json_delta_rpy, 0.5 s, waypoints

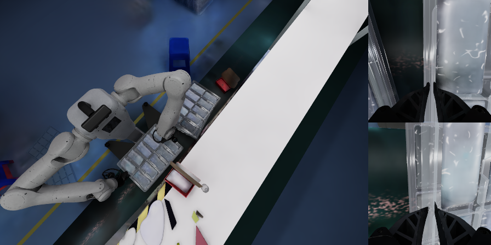R 218 -235 117, 4 29 -96, 2 96 29, 13. L 265 172 121, 1 3 -100, -2 -100 -3, 10. Camera 468 90 1224, -17 21 -96, 77 64 0

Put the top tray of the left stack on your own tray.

{"right": {"position": {"x": -1.5, "y": -6.7, "z": -28.5}, "rotation": {"roll": -0.3, "pitch": 0.3, "yaw": -0.1}, "grip": 0.00}, "left": {"position": {"x": -1.2, "y": -5.0, "z": -26.9}, "rotation": {"roll": 0.0, "pitch": 0.2, "yaw": 0.0}, "grip": 0.00}}
